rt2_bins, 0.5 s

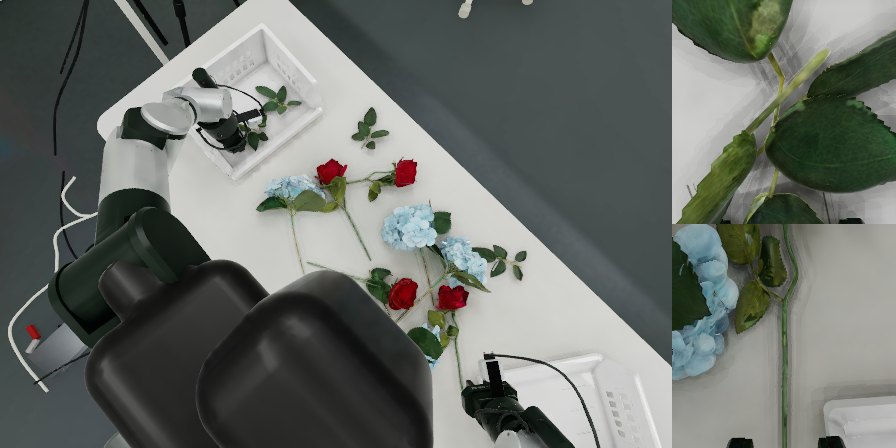R 245 -363 139, 19 24 -95, 80 -60 1, 27. L 249 547 20, 8 -2 -100, -27 -96 0, 44. Camera 153 20 1056, 13 13 -98, 72 -69 0

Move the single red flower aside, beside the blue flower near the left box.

0 128 128 128 128 128 128 177 125 128 160 126 127 127 124
